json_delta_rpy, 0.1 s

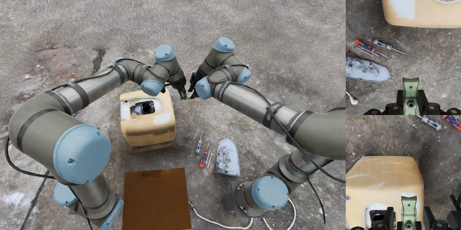R 475 -102 500, -7 32 -95, -98 -22 0, 42. L 467 -66 493, 7 -31 -95, 98 21 0, 22. Camera -109 -5 1257, 51 0 -86, 2 -100 1

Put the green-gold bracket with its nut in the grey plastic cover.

{"right": {"position": {"x": -0.1, "y": 0.1, "z": -0.7}, "rotation": {"roll": 0.1, "pitch": -0.1, "yaw": 0.1}, "grip": 0.38}, "left": {"grip": 0.00}}
